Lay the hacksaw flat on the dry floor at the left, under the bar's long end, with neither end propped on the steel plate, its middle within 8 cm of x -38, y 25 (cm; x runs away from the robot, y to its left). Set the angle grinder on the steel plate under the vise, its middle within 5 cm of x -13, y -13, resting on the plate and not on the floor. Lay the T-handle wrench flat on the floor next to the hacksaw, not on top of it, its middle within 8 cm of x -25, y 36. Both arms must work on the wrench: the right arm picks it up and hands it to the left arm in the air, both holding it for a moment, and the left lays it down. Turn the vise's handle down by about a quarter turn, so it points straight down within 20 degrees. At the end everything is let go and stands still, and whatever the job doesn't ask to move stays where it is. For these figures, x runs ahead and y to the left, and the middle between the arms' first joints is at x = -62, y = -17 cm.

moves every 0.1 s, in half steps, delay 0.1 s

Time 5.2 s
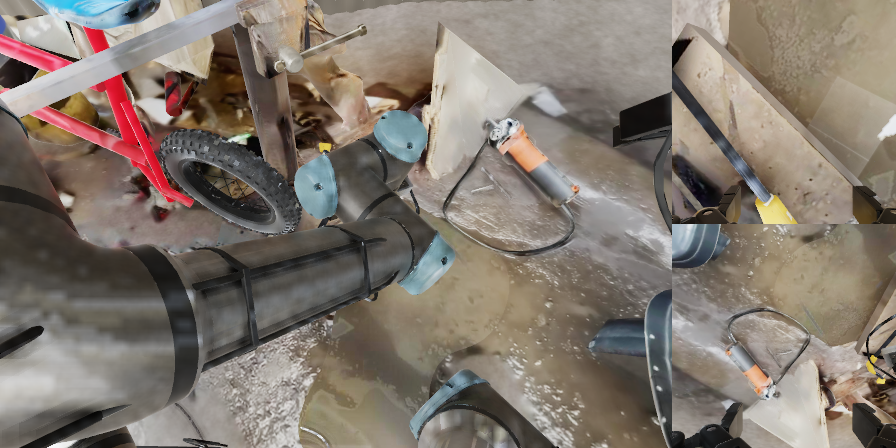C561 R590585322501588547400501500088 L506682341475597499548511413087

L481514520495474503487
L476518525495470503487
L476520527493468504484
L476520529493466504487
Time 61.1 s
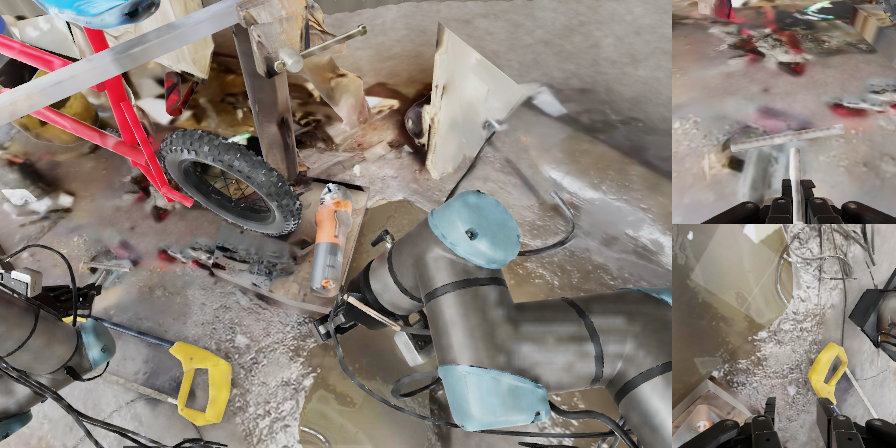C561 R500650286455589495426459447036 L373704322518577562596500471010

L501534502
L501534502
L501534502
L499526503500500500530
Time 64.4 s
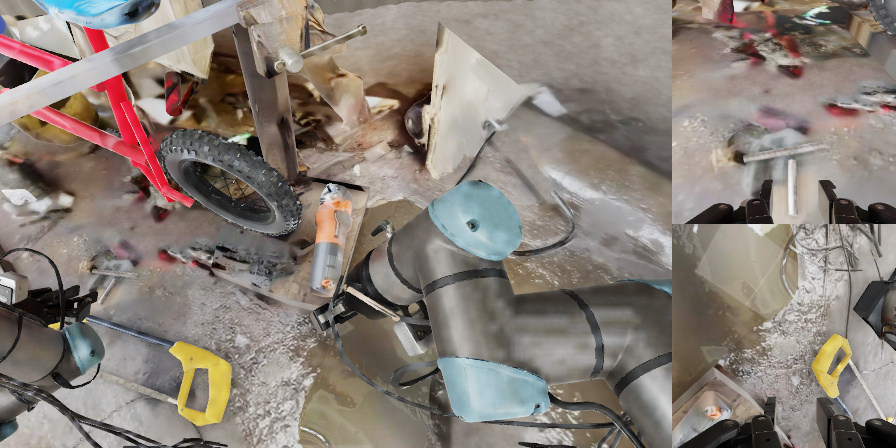C561 R500645295455589502425463445036 L372698318519577562596500471040

R504362727555516502500
R509326765566520503500
R509352718555516502500
R515318751564520504500
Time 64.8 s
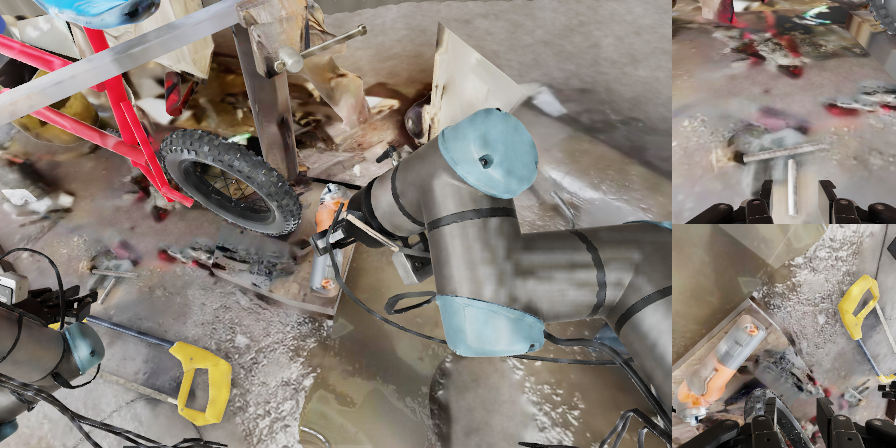C561 R500628323455585526421476443036 L372698318519577562596500471040

R512362683548514503500
R518332709555518504500
R523310720561520506500
R522344676549516505500
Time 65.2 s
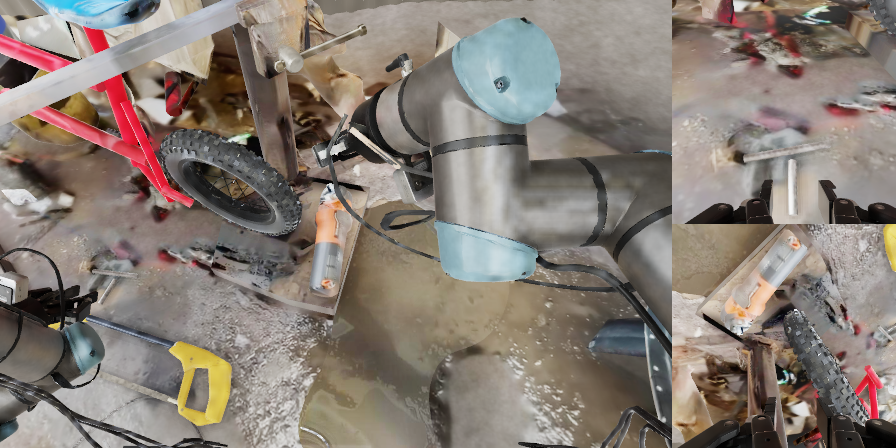C561 R502609348456576548418487445036 L372698318519577562596500471040

R526336676552516506500
R525350652547514506500
R521374625540512505500
R516410588529508504500
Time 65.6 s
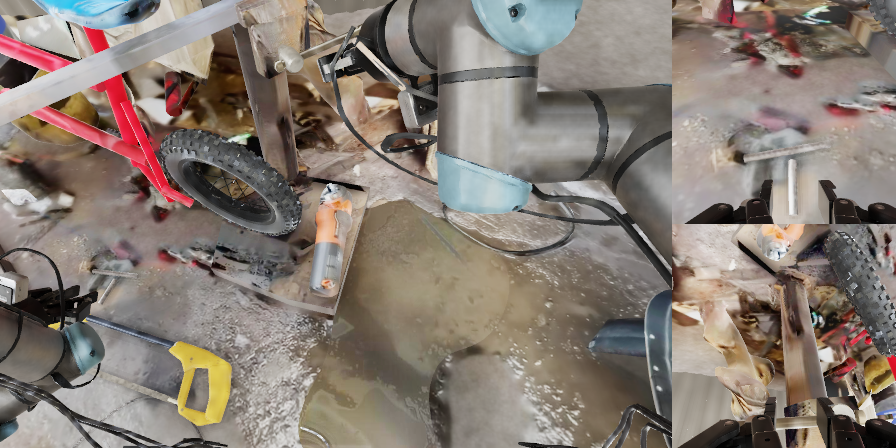C561 R505590369458563565415497448036 L372698318518577562596500471040

R511444555519506502500
R505470529510504502500
R503486514
R502494508
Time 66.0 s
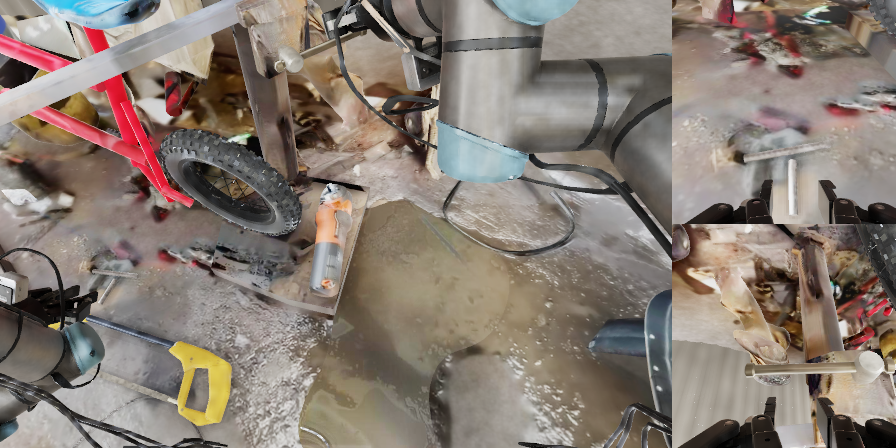C561 R506583375459558571413500450036 L372698318518577562596500471040

R502498504
hold
hold
hold
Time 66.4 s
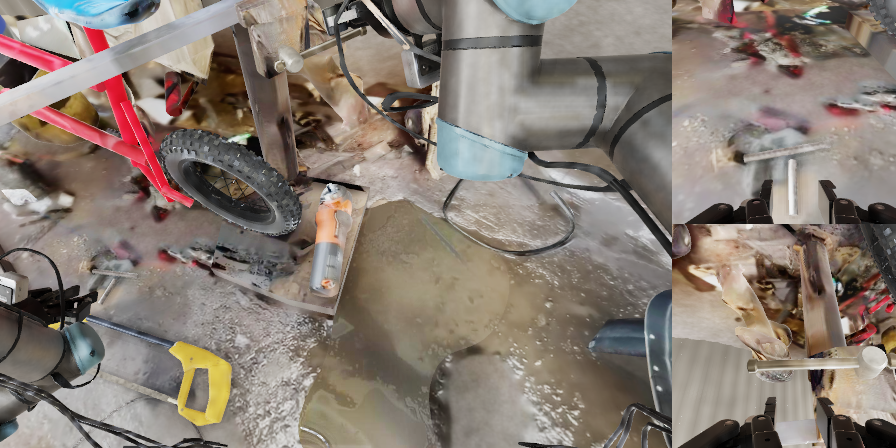C561 R506582375459557571413500451036 L372698318518577562596500471040

hold
R498508510499500498484
R495514518499500498484
R495520527500500500469
R491524531500498500469
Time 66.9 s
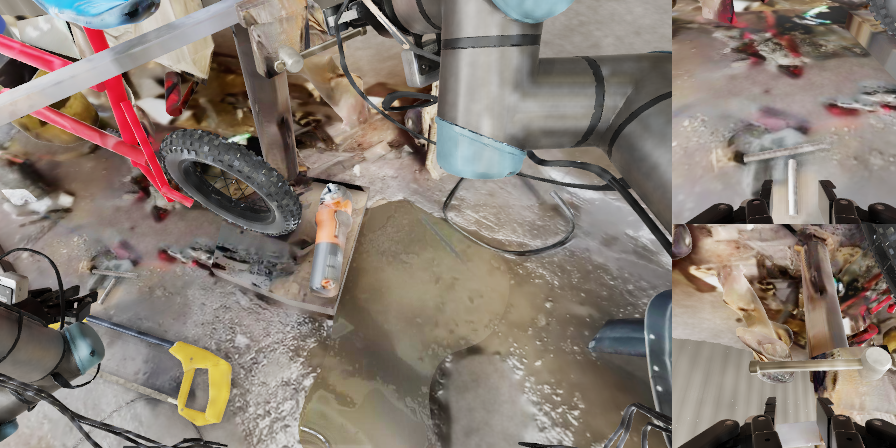C561 R506584377460558571413500451026 L372698318518577562596500471040

R490526534500498500475
R489528537500498500480
R492532533500498500490
R493534530500500500495
